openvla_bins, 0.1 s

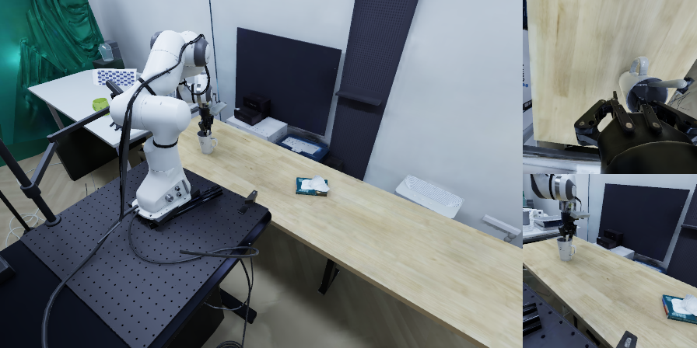R -319 -248 1683, -2 80 60, -36 55 -75, 36. Camera 996, 0 -77 -64

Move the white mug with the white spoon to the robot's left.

128 118 121 128 128 128 106
